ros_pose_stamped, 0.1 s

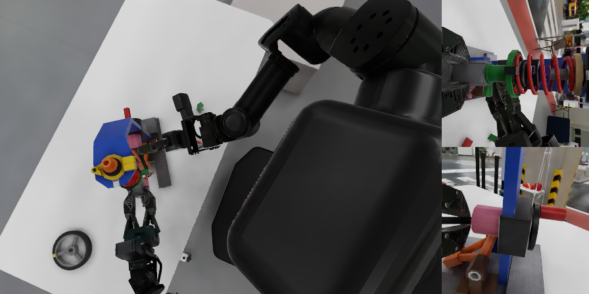R 445 -18 109, 75 46 -46, -31 -38 -87, 11. L 391 94 138, 54 -77 -35, -82 -57 0, 26. Camera 161 16 958, 7 -16 -98, -93 -38 0
right_pose: {position: {x: 0.4453, y: -0.0178, z: 0.1087}, orientation: {x: -0.778, y: 0.356, z: -0.288, w: 0.430}}
right_gripper: {position: 0.0105}
left_pose: {position: {x: 0.3909, y: 0.0939, z: 0.1381}, orientation: {x: 0.730, y: -0.378, z: 0.504, w: 0.264}}
left_gripper: {position: 0.0259}

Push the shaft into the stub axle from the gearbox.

right_pose: {position: {x: 0.4434, y: -0.0122, z: 0.1086}, orientation: {x: -0.766, y: 0.380, z: -0.301, w: 0.421}}
right_gripper: {position: 0.0000}
left_pose: {position: {x: 0.3908, y: 0.0937, z: 0.1381}, orientation: {x: 0.730, y: -0.378, z: 0.504, w: 0.264}}
left_gripper: {position: 0.0000}
